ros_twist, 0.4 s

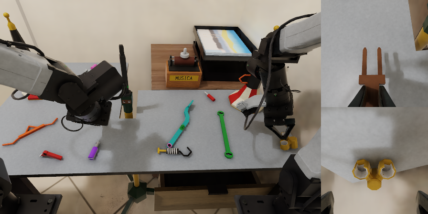R 220 -383 62, -20 -43 -88, 91 -42 0, 84. L 251 169 63, 61 16 -77, 0 -98 -20, 13. Camera -166 -14 465, 75 -2 -66, -1 -100 3

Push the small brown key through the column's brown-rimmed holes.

right_twist: {linear: {x: 0.000, y: 0.000, z: 0.000}, angular: {x: 0.00, y: 0.00, z: 0.00}}
right_gripper: {position: 0.083}
left_twist: {linear: {x: -0.024, y: -0.111, z: -0.007}, angular: {x: -0.17, y: -0.24, z: -0.06}}
left_gripper: {position: 0.000}
